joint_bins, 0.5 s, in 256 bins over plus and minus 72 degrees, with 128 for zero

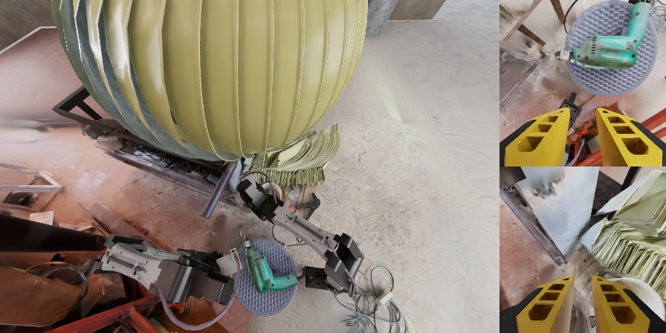R joints 56 109 90 -29 20 15, 334 82 168, 63 33 -70, 52 -85 6, 18. L joints -97 61 71 -85 -11 -37, 8 123 214, 16 -27 -95, -85 -52 1, 30. Camera 53 5 887, 48 11 -87, 12 -99 -6

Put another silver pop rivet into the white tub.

133 152 122 161 136 152 52 128 128 128 128 128 128 82
